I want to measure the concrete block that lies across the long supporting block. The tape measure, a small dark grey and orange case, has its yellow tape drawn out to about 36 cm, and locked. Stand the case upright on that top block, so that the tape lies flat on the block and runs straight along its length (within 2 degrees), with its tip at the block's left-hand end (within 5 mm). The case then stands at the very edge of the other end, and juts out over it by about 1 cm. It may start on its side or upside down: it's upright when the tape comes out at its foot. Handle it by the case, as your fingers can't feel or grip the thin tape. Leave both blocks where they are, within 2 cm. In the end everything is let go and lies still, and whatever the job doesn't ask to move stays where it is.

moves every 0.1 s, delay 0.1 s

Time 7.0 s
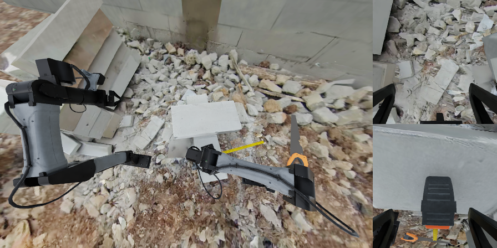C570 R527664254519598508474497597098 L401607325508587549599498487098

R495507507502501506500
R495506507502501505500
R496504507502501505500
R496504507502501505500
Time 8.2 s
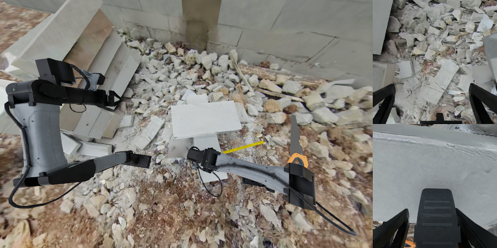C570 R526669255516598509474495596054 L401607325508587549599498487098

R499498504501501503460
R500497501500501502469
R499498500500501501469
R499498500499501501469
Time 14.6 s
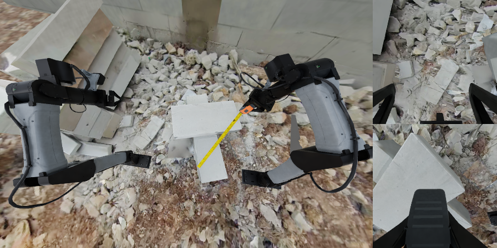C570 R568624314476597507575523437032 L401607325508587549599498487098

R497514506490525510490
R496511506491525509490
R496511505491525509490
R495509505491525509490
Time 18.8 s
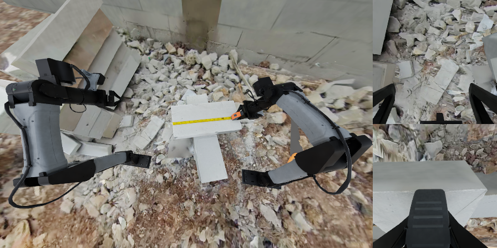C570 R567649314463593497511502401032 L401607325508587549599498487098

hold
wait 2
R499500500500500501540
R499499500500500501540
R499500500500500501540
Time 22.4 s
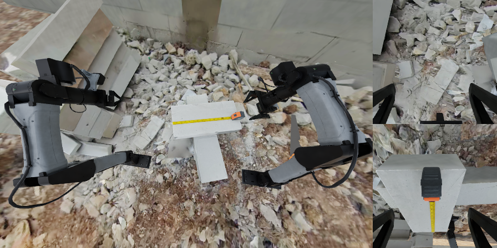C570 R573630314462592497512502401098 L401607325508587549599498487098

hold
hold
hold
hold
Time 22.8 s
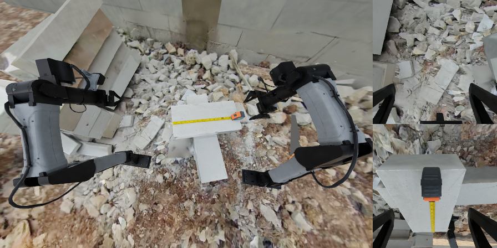C570 R573630314462592497512502401098 L401607325508587549599498487098

hold
hold
hold
hold
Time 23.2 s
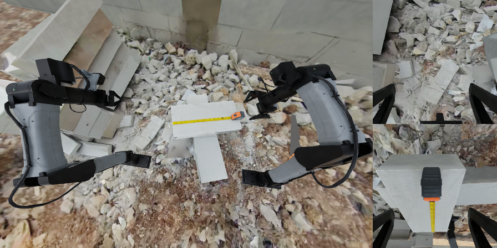C570 R573630314462592497512502401098 L401607325508587549599498487098

done
